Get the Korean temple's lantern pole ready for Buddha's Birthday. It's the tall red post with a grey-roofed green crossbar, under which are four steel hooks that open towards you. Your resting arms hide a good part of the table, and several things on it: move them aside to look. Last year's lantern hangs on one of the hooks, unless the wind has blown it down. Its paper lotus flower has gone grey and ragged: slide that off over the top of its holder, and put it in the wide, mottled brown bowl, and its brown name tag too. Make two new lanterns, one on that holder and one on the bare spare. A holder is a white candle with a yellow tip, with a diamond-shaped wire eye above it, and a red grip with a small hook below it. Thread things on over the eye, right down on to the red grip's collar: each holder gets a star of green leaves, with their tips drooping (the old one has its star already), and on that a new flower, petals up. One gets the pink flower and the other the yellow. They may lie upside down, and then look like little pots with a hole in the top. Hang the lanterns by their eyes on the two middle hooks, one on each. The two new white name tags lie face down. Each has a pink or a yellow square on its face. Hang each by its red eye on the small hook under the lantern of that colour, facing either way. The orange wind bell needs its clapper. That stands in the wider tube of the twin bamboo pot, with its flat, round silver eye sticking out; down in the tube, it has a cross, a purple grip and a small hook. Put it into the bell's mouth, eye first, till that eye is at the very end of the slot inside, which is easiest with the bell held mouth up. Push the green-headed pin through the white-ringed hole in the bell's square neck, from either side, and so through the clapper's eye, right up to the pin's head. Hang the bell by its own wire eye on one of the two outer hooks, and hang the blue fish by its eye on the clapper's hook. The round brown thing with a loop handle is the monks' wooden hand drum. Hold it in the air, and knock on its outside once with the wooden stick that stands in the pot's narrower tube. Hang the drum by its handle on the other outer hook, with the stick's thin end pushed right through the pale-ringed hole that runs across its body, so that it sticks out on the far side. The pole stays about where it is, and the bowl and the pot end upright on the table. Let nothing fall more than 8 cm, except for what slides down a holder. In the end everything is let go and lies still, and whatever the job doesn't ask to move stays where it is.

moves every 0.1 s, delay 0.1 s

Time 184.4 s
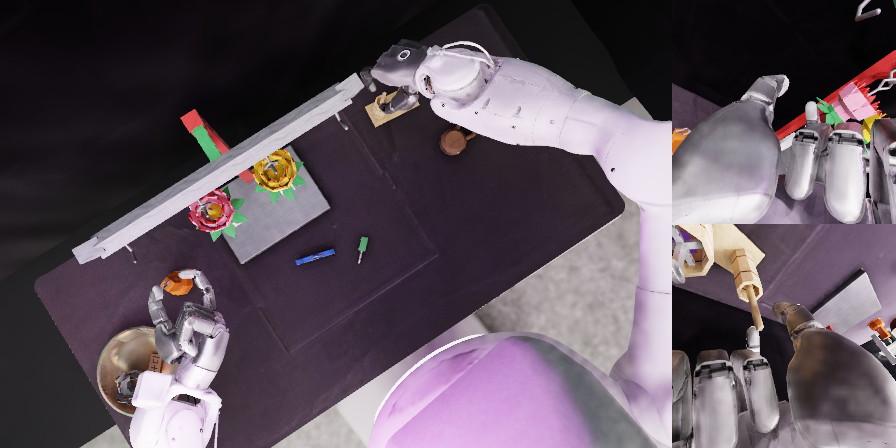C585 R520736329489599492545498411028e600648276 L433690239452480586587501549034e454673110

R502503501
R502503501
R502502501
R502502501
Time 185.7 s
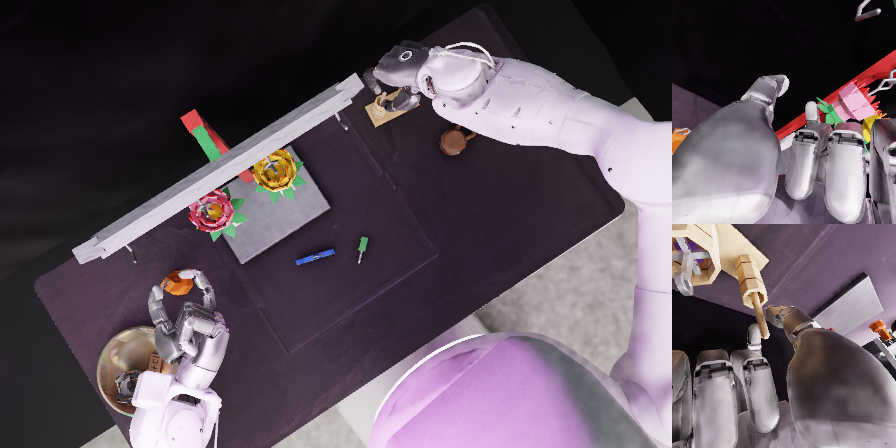C585 R522738329489599492545498411005e600649276 L433690239452480586587501549034e454673110

hold
hold
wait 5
R500494500 L503501501500500503500
R500488500 L507503503500501507500
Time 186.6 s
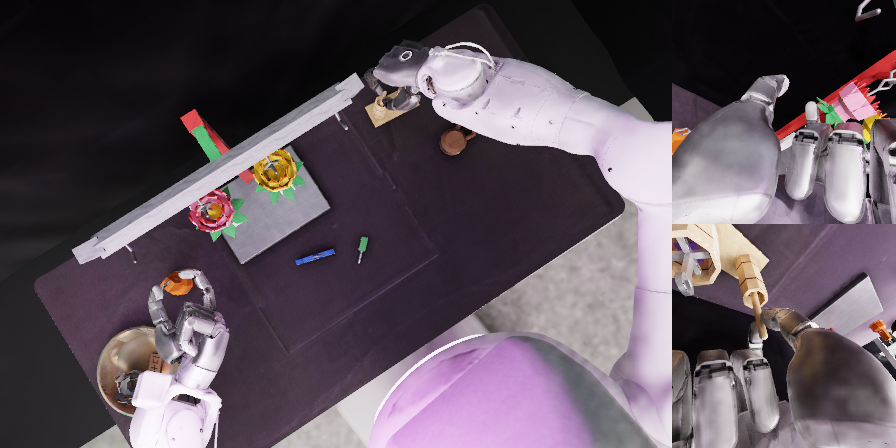C585 R521737329489599492545498411005e600648276 L433691239453479586587503549034e454673110

R500486501 L508504504501501508500
R500486500 L507503504501501508500
R501489500 L506502503501501506500
R501489501 L506502503501501506500
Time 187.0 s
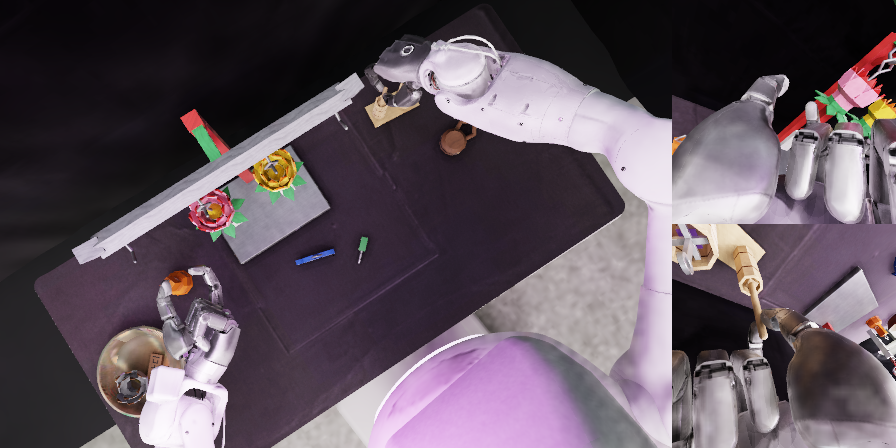C585 R521731329489599492545498411005e602645276 L436692241457473586587512547034e455675111

R500487500 L507503503501501508500
R500486500 L508503503501501508500
R500487500 L508502503501501508500
R500489500 L505502503500501506500
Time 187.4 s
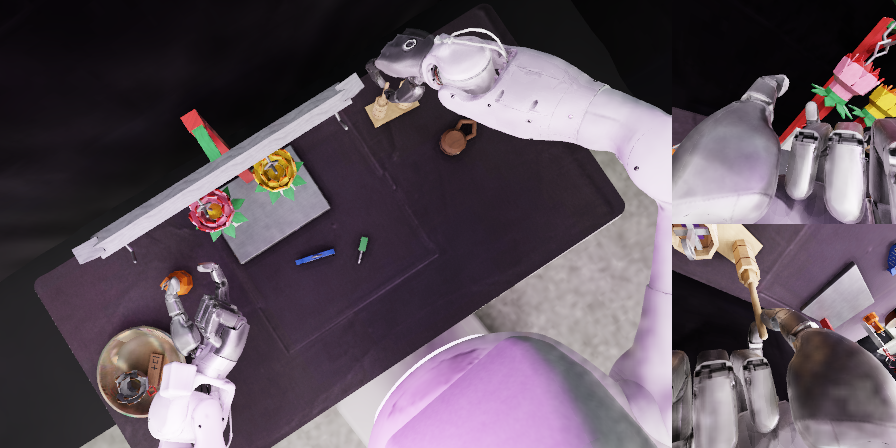C585 R521725329489599492545498411005e604642275 L440694242463467587586523546034e455677112

R500489501 L505502503500500505500
R500487501 L505502503501500507500
R500486500 L505502502501501507500
R501486500 L505502502501501507500
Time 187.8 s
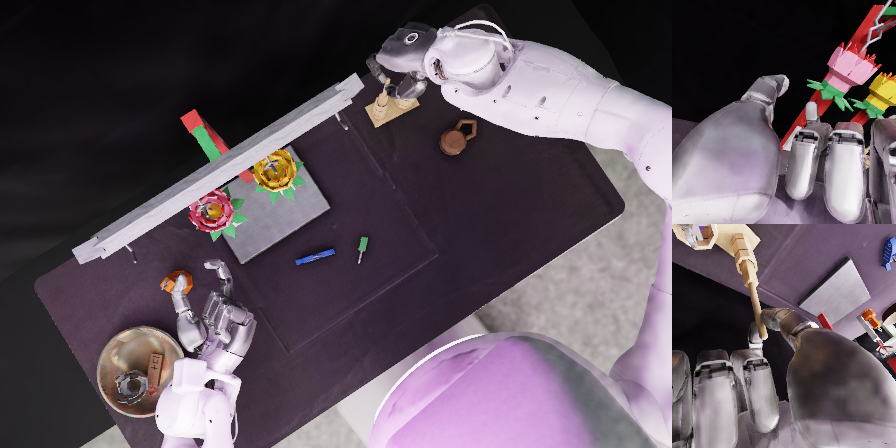C585 R521720329489599492545498411005e605640275 L442695243466463587584530545034e455679113

R500486500 L506501503501501507500
R500490500 L504501502500500504500
R499495494496501503498 L505502502501500507500
R498497489492502506498 L508503504501501511500
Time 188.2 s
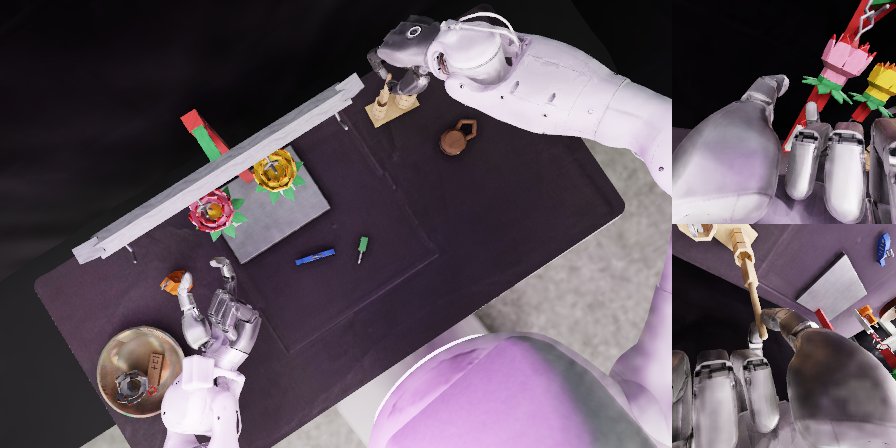C585 R521716328487599490544497410005e607638274 L445695244471459587581539545034e455680114

R498497487492502507498 L509503504501501512500
R499498492495502504498 L505501502501500507500
R499499493495502504498 L505501502501500506500
R498500488492502506498 L507502503501501510500
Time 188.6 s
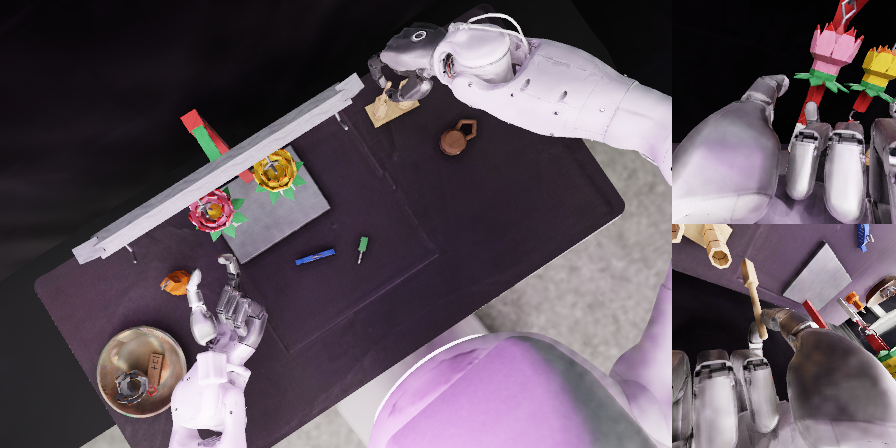C585 R520715324479596481542491410005e610639274 L448697245478455586575549545034e456681115

R497501487491502506498 L507502504501501511500
R498500491494501504498 L505501503501500507500
R499500490494501505499 L505502502501500507500
R498501487491502506499 L507502503501500511500
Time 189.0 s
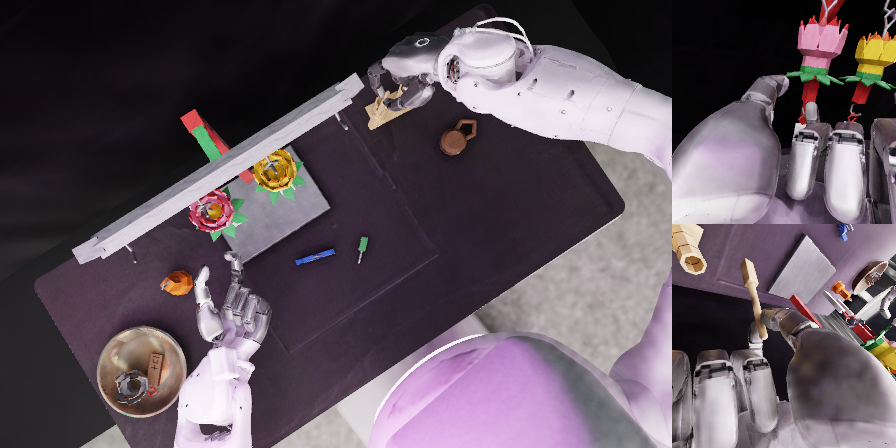C585 R519715318471591471541484410005e613641274 L451698247485451586568558545034e456682116

R497501487491502506499 L507502504502500511500
R498500491494502505499 L505501503502501507500
R498500491494502505499 L505501502501501508500
R498500488492502506499 L507502503501500510500
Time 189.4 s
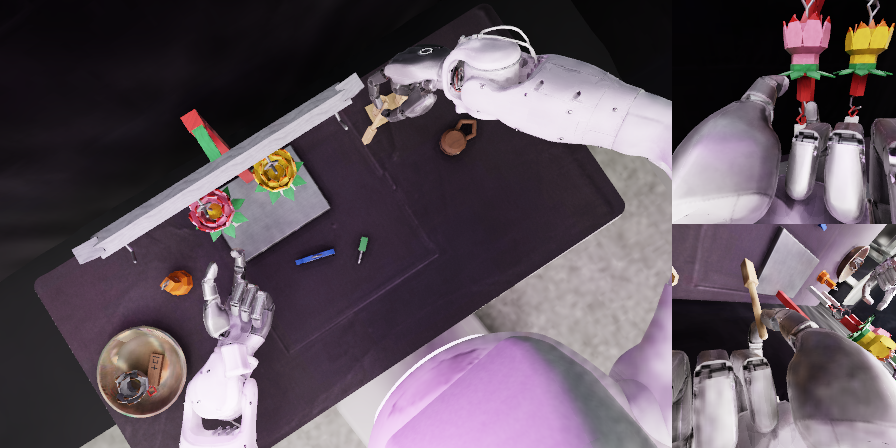C585 R518715313462583460540476411005e616643274 L455699248494448585558568545034e456684117

R498500487491502507499 L507502503501500510500
R498500491493502505499 L505501502501501508500
R498500491494502504499 L505501502501500508500
R498500488492502506499 L507502503502500510500
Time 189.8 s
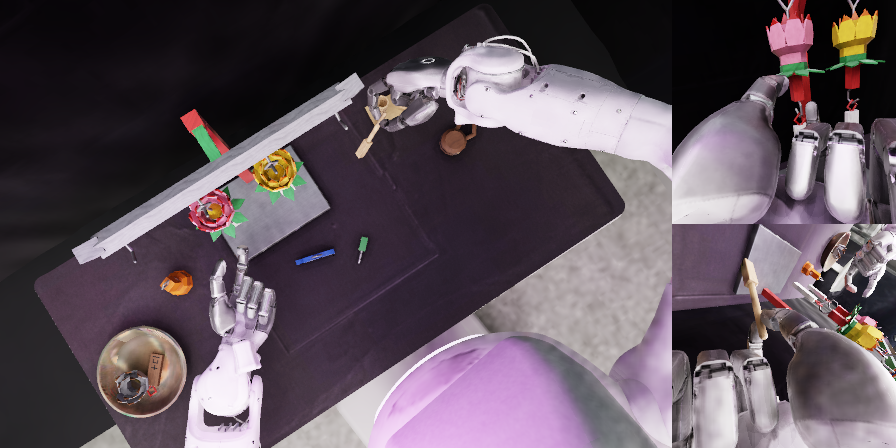C585 R517715309455576454540470413005e618646274 L457700249501447585549574546034e456685118

R498501487491502507499 L508502504502501511500
R498501491494501505499 L505502503501500508500
R498500491494501505499 L505502502501500507500
R497499488492502506499 L507502503501500510500
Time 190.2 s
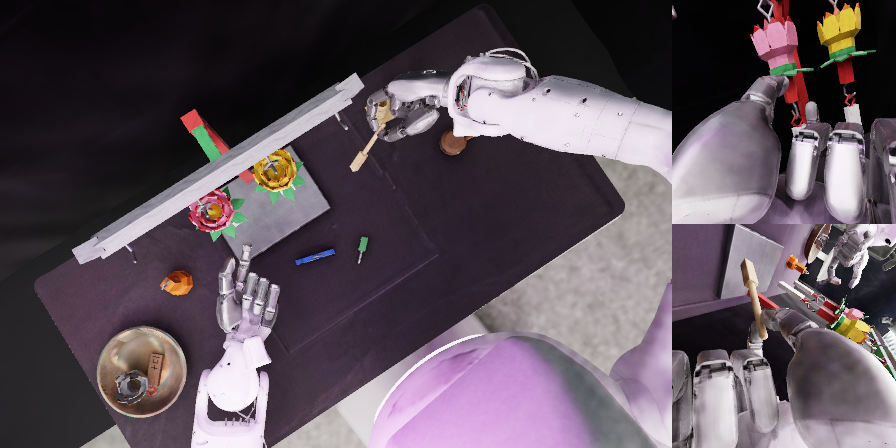C585 R516715304448566446541464416005e620648274 L460701250509446584539579547034e456686120

R498500487491503506499 L507502504502500511500
R499500491494502505499 L505502503501501507500
R498500491494501505499 L506502502501501507500
R497500488491502506499 L508503503502501511500
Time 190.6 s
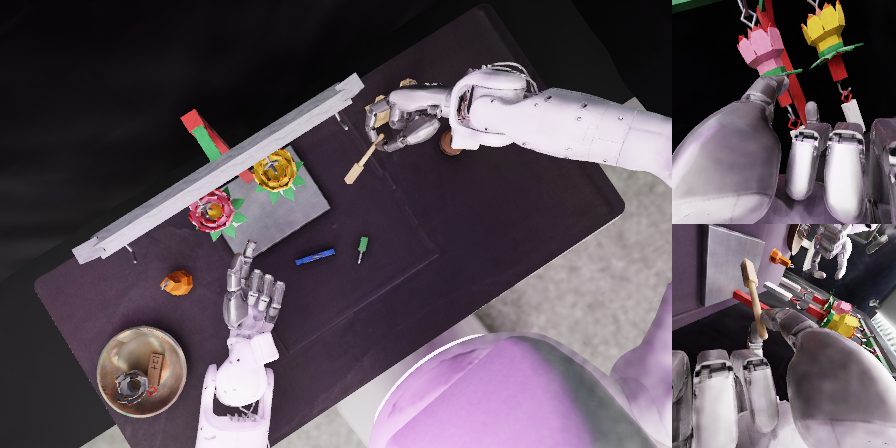C585 R515715299441555441542458419005e622651273 L463702251517447583528583548034e456687121

R498501487491502506499 L508502504502500511500
R499500491494502505499 L505501503501500507500
R498500491494502505499 L505502503501501508500
R497500488492502506499 L507503503502501510500
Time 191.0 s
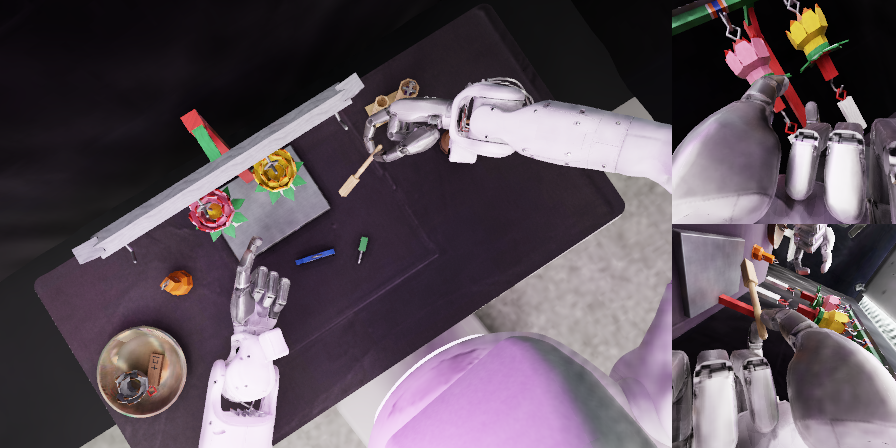C585 R514715294435543437543453423005e623653273 L466704253526448581516585550034e456688123

R498501487491502506499 L508503503502500510500
R499500491494502505499 L506502503501500508500
R498500491494502505499 L506503503501501508500
R497500488492502506499 L508503504502501510500
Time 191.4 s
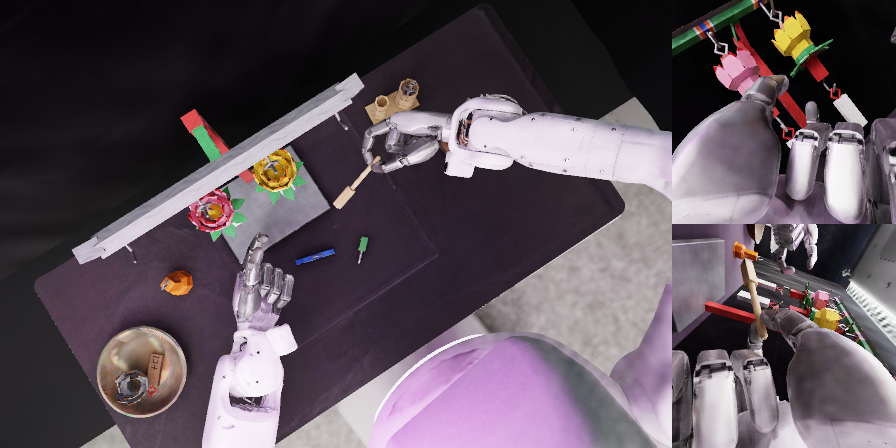C585 R513715289430530435545448428005e624656272 L470705254534450580504586551034e456689125

R497500487491502506499 L509503504502501510500
R498500491494501505499 L506503503501500508500
R499501491494501505499 L506503503501500508500
R498500488492502506499 L508503504502501510500
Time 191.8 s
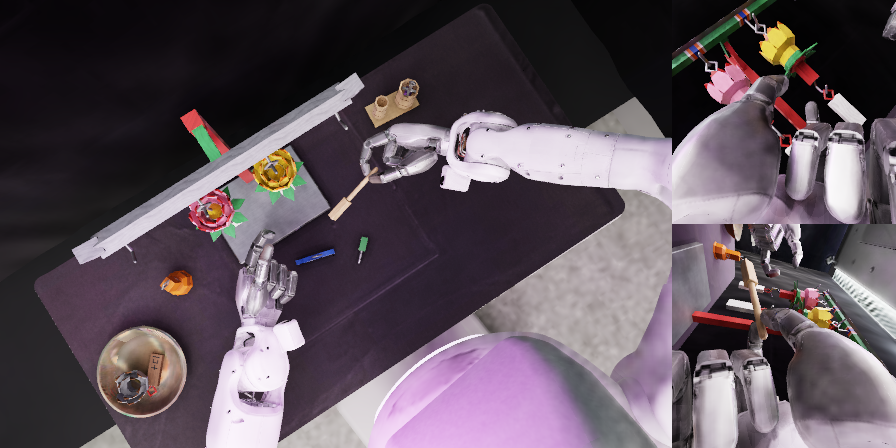C585 R513715284427517434548444433005e624659272 L473707255541454579493584553034e457690127

R497500487491503506499 L508503505502501511500
R498500491493502504499 L506503503501501507500
R500500497498500502499 L507503503501501508500
R500500500 L510504505502501512500
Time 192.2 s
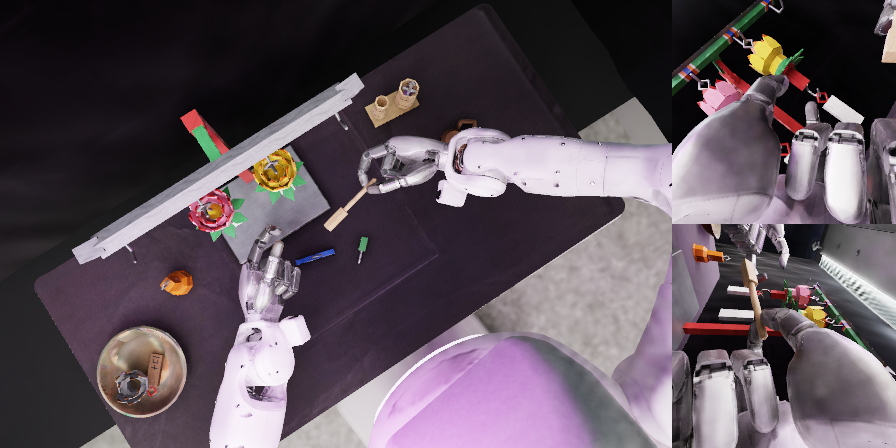C585 R512715280425506435550441437005e625662272 L477709257549459577482581555034e457691129

L510504505502501512500
Re504506498 L510504505502502511500
Re505506497 L510504505502502510500
L509503505502501510500
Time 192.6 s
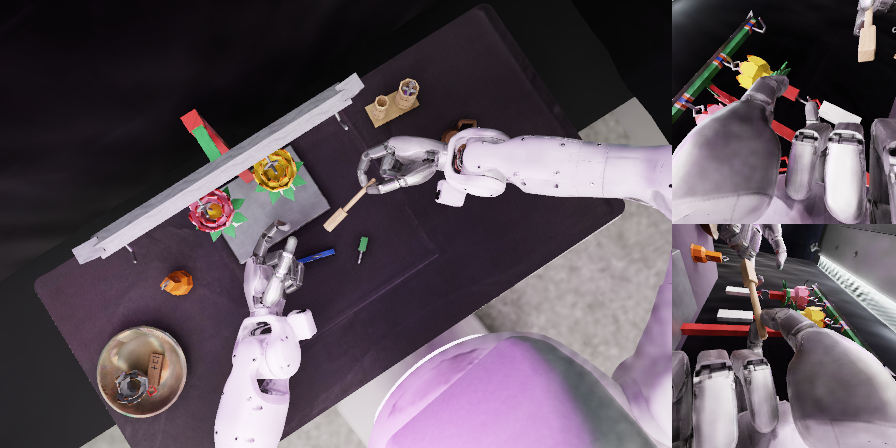C585 R512715280425506434550441437005e625663272 L482711259558467574468574559034e457692132

L507503504501501508500
L506502503501501506500
L506502503501500507500
L506503503501500507500
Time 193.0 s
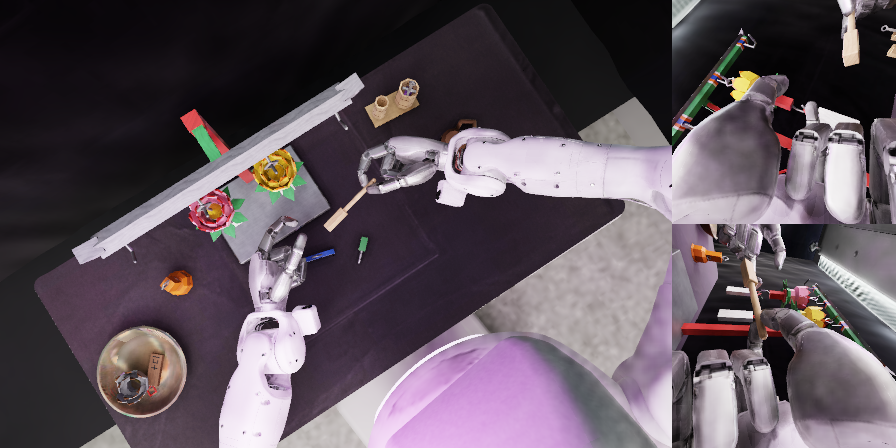C585 R512715280425506434550441437005e625663271 L484712261562472573461570560034e457693134

L506502503501501506500
L505502503501501505500
L504502502501500504500
L503501501500500503500
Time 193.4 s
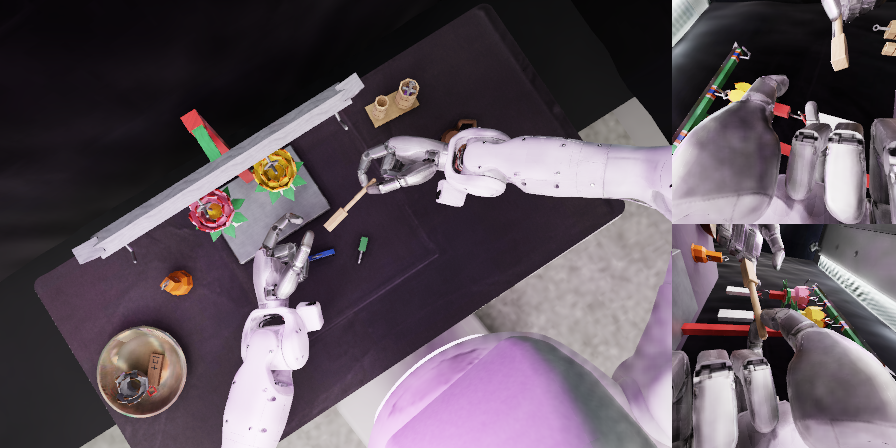C585 R512715280425506434550441437005e626664271 L487713262565476572457566561034e457693136

Re504505498 L503501501500501503500
Re504505498 L503501502501501504500
L503501502501500503500
L503501502500500503500
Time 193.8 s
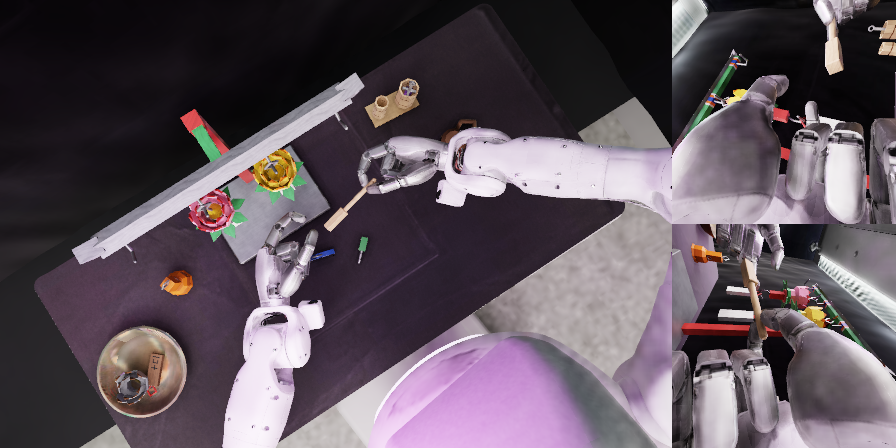C585 R512715280425506434550441437004e626665271 L488714262566478572454564562034e457693137

L503501501500500503500
L502501501500500503500
L503501502501501503500
L503501502501501503500
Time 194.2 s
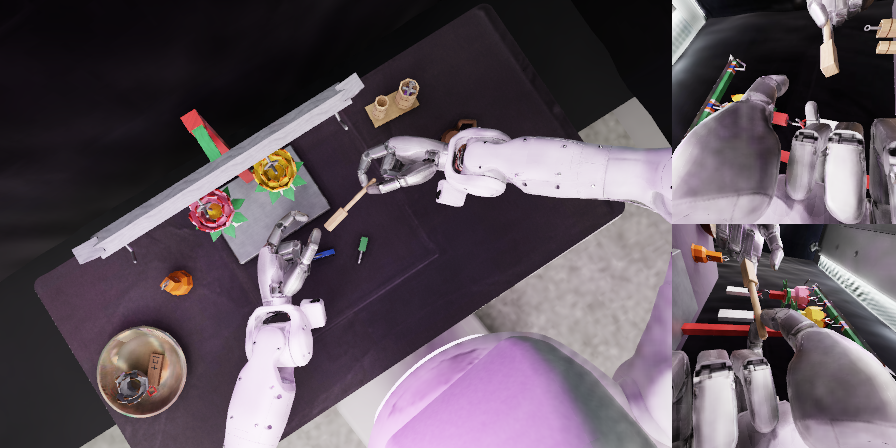C585 R512715280425506434550441437004e626665271 L489715263568481571451561562034e457693138

L503501501
L502501501500500503500
L503501501500500504500
L503501502
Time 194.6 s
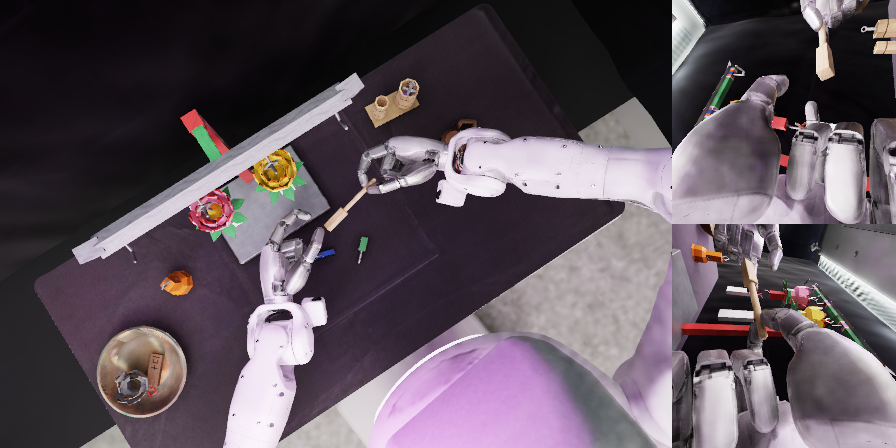C585 R512715280425506434550441437004e626665271 L490715263569484571449559563034e457693138

L502501502500500502500
hold
Re503504498
Re503504498
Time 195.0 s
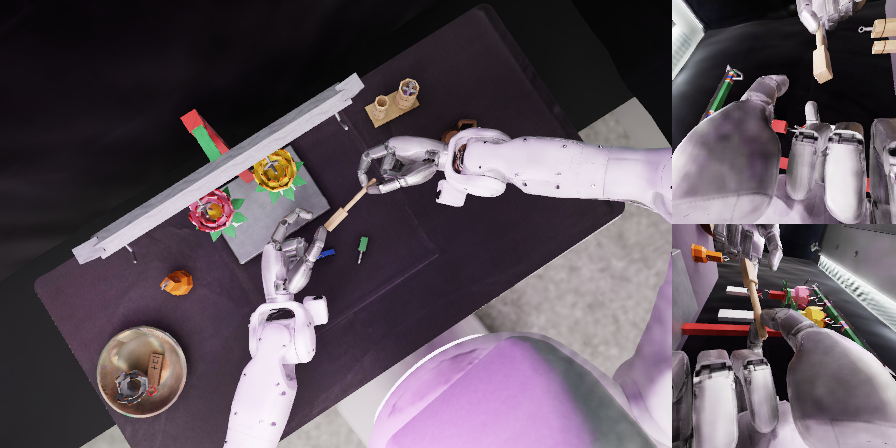C585 R512715280425506434550441437004e626665271 L491715264569485571448558563034e457693139

hold
hold
hold
L504501500502500501500
L507503501503500502500
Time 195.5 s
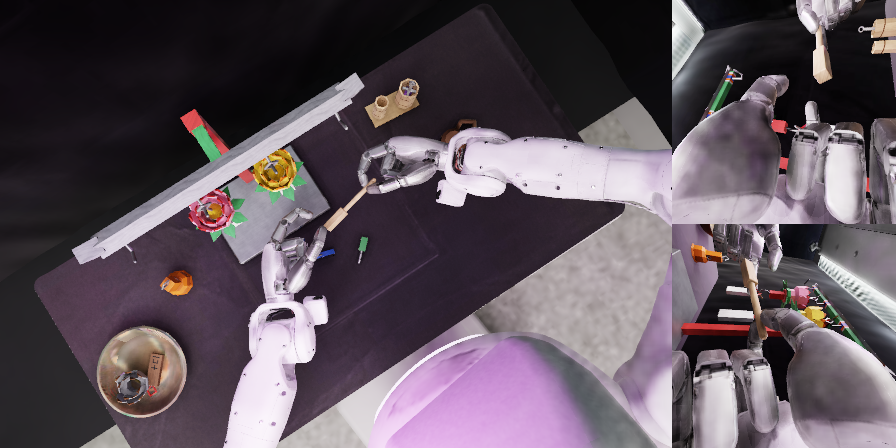C585 R512715280425506434550441437004e627666270 L492716264569484570447556564034e457694140

L507504501503499503500
L506503501503499503500
L506502501503500502500
L504501501
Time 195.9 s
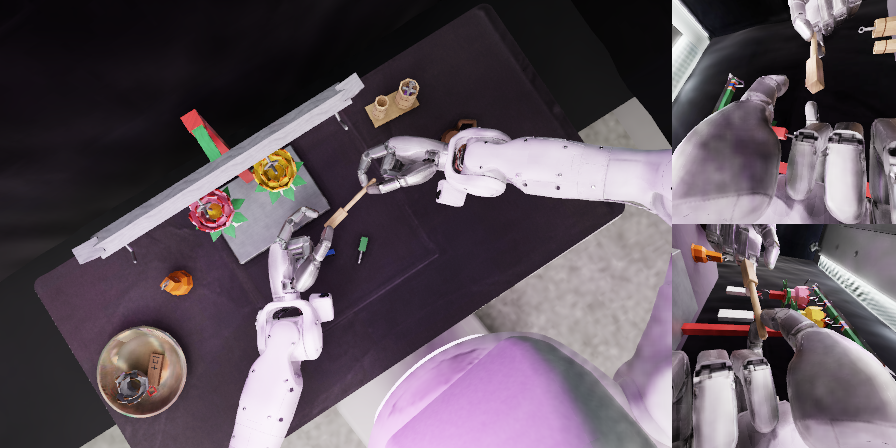C585 R512715280425506434550441437004e627666270 L494717264569484570445551566034e458695141

L503502501
L504502501
L504502501501499501500
L504502501
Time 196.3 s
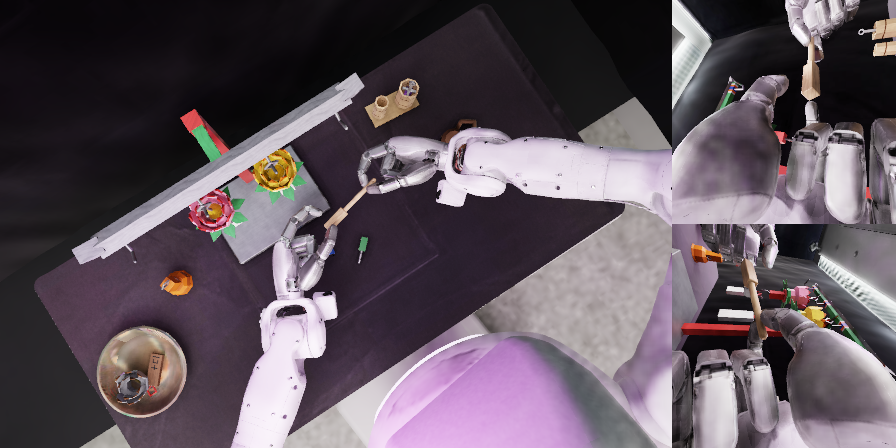C585 R512715280425506434550441437004e627666270 L496718265569484571444550566034e459696142

L504502501
L503501501
L503501501
L502501500
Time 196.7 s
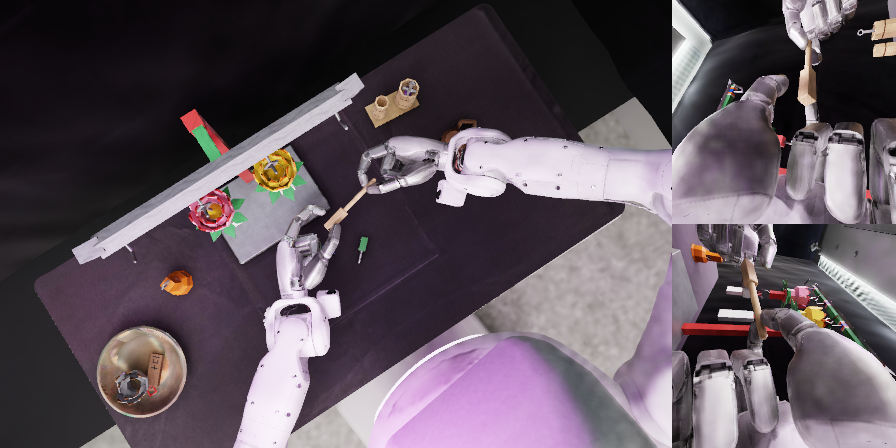C585 R512715280425506434550441437004e627666270 L497718265569484571444550566034e460697142

L502501500
L503502501
L503502501
L503501500
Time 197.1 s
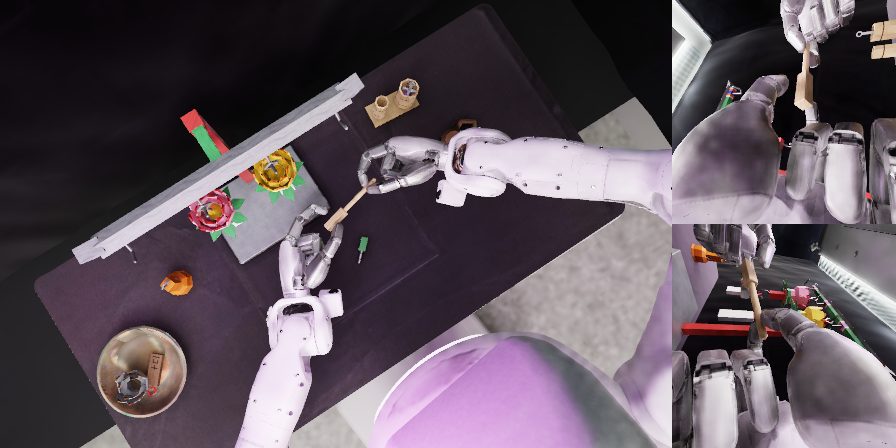C585 R512715280425506434550441437004e627666270 L498719266569484571444550566034e461698143

L503501501
L503502501
L502502501
L501501500501500500485
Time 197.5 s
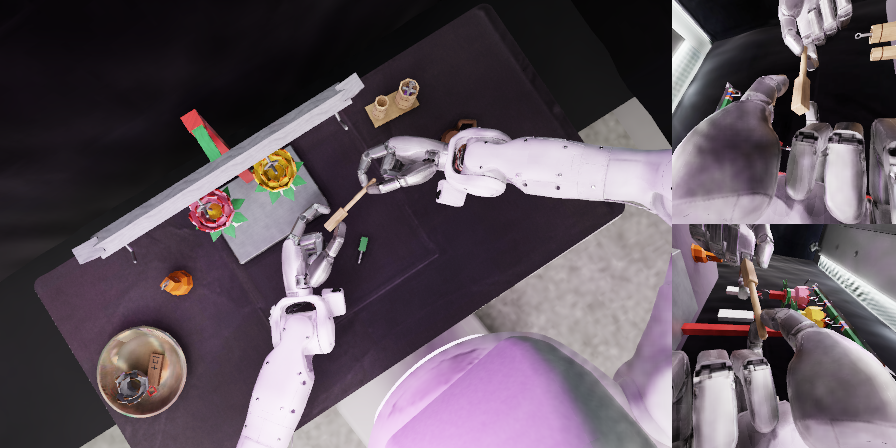C585 R512715280425506434550441437004e627666270 L499720266569484571444550566034e461698143

L501500500501500500485
L501500500
hold
hold
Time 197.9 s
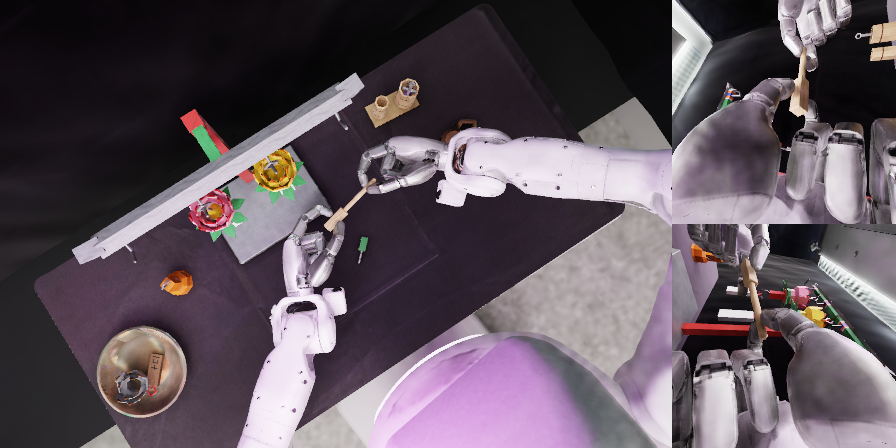C585 R512715280425506434550441437004e627666270 L500720266569484571444550566020e461699144

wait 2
L500500499500500500479
L500500500500500500479
L500500500500500500491
L500500500500500500491
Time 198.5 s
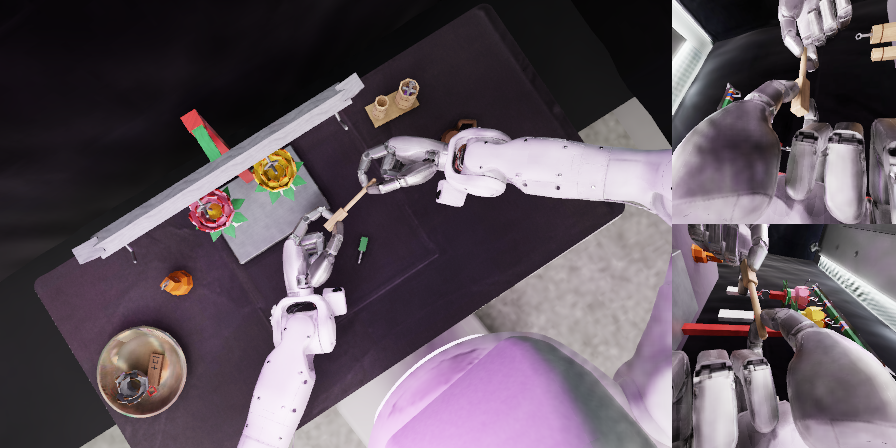C585 R512716280425506434550441437004e627666270 L500720266569484571444550566012e461699144

L500500500500500500491
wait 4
R500500500500500500527
R500500500500500500527
R500500500500500500515
hold
hold
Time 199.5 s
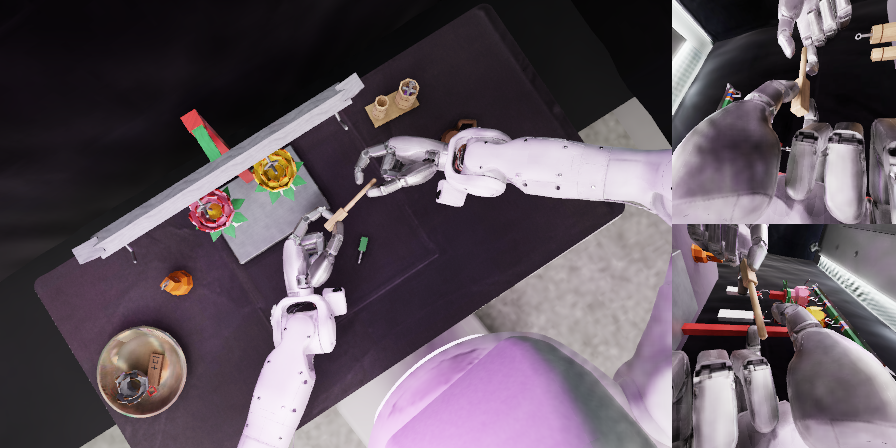C585 R512715280425506434550441437026e627665270 L500720266569484571444550566012e461699144

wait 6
R503493508
R506487515
R507487518498501500540
R508488518497502501540
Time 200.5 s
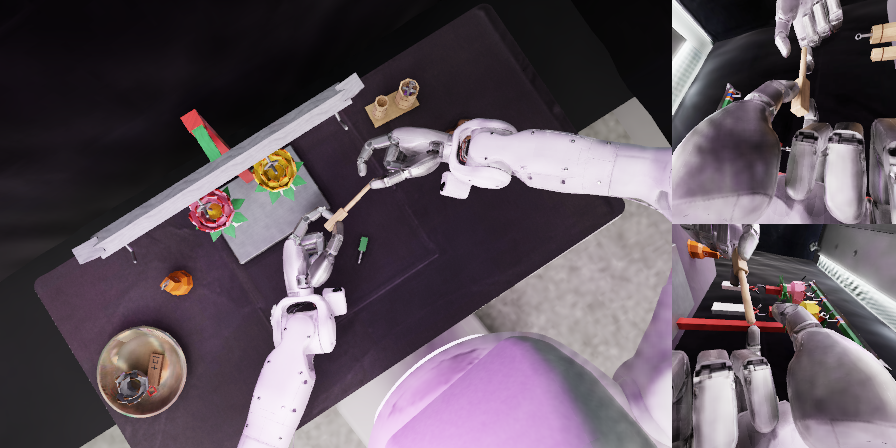C585 R514711286424505435550440437055e629665270 L500720266569484571444550566012e461699144

R508496512494504504524
R508504506490506506510
R509508503487508507500
R509508504486508508500
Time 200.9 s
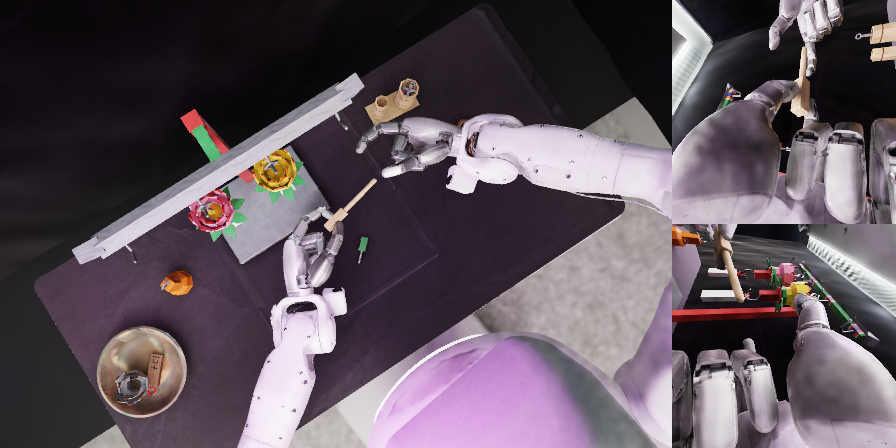C585 R517711289419490442550436442072e630666269 L500720266569484571444550566012e461699144

R508508503486508507500
R508507502487508507500
R508507502487507507500
R507507502487507507500
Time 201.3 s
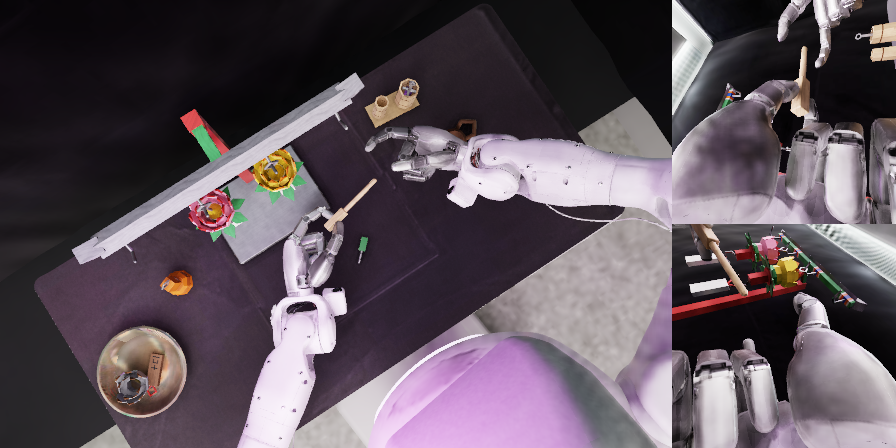C585 R521714291415470457551430450072e631671267 L500720266569484571444550566012e461699144

R507507502487507507500e505516493
R507507501486507507500e506517491
R508508501486507507500
R508507501486506507500
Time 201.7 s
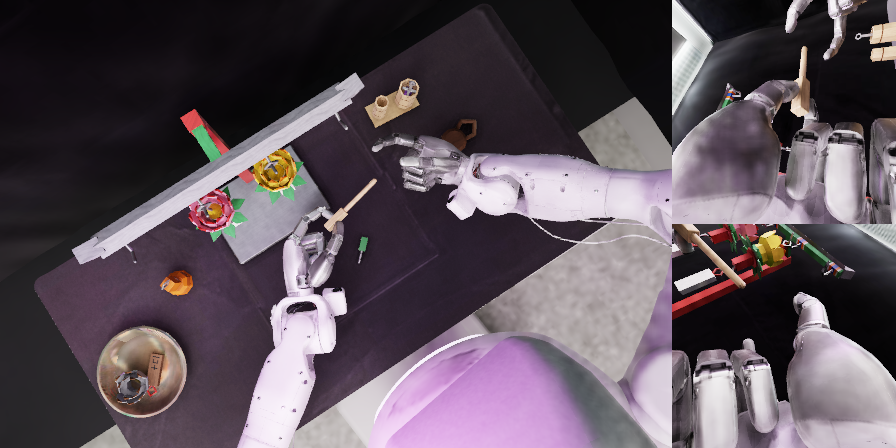C585 R524717292415453474553426459072e633676265 L500720266569484571444550566012e461699144

R507506501486506506500
R507506501486507506500
R507506500486507506500e506513491
R507507500486507506500e507514490
